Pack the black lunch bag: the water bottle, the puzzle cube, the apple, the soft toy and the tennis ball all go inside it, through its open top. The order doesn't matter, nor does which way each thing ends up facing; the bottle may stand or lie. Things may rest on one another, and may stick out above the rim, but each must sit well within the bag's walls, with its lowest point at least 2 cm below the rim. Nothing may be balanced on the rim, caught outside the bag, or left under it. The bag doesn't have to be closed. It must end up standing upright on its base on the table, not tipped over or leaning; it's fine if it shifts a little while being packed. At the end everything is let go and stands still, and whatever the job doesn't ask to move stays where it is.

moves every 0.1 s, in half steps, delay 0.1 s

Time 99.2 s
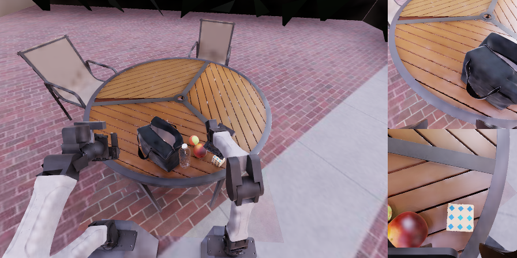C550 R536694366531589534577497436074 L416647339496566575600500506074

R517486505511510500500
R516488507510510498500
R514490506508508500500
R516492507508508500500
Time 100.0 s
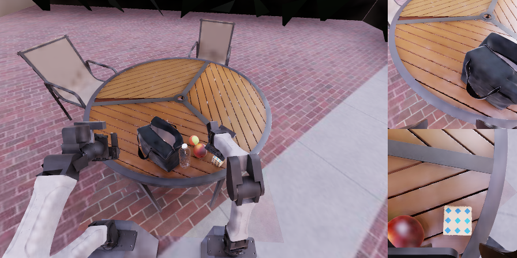C550 R538696365532589533575498434074 L416647339496566575600500506074

R510486507508506500500
R510486507508506500500
R510486504507506499500
R509484506507506499500
R510484507507506499500
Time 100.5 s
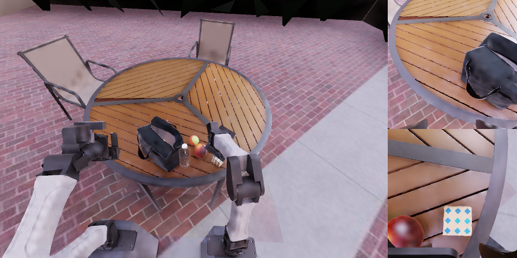C550 R538697365532588534575498434074 L416647339496566575600500506074

R510484507507506499500
R510484507507506499500
R510484507507506499500
R510484507507506499500
R509484506506506500500
R506484506507504501500
R503484506507502501500
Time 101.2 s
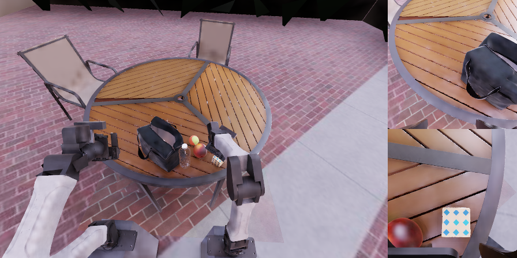C550 R539697365533588534574497433074 L416647339496566575600500506074

R499486504
R499486501
R499486501
R500486503
R500486503
R500486503
R499486501
R499486501
R500486500
R499486501
R499486501
